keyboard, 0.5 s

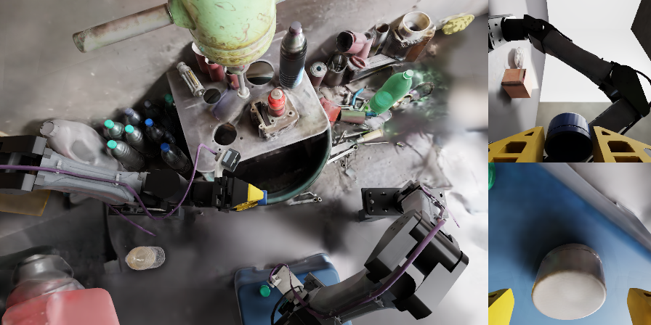R 73 872 -123, -4 100 0, 68 2 74, 75. L -28 600 108, 100 -2 -5, -2 -100 0, 29. Camera 812, -9 95 29, 100 9 0

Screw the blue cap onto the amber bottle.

R> a16 r47 w49 i4 q8 j16 x10 L> x11
